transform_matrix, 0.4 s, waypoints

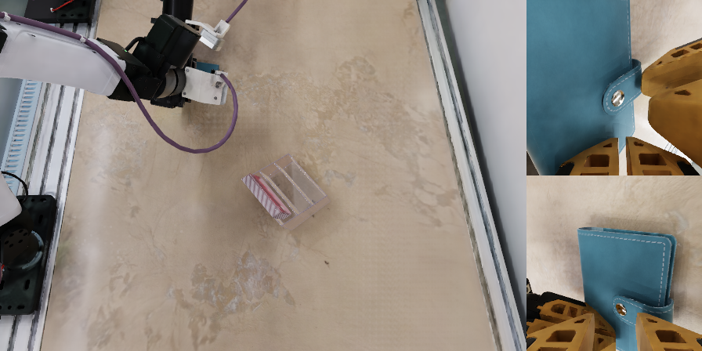R 252 29 42, 16 63 -76, -18 -74 -65, 24. L 222 61 31, -17 -72 -67, -16 -65 74, 0. Camera 382 -537 753, 2 44 -90, 100 -3 1
right matrix: 0.970 -0.185 0.160 0.252 -0.244 -0.737 0.630 0.029 0.002 -0.650 -0.760 0.042; gripper: 0.024
left matrix: 0.972 -0.163 -0.167 0.222 -0.234 -0.653 -0.720 0.061 0.008 0.739 -0.674 0.031; gripper: 0.000

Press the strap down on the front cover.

right matrix: 0.973 -0.174 0.150 0.251 -0.229 -0.729 0.645 0.028 -0.003 -0.662 -0.750 0.042; gripper: 0.006
left matrix: 0.976 -0.151 -0.159 0.225 -0.219 -0.675 -0.704 0.067 -0.001 0.722 -0.692 0.022
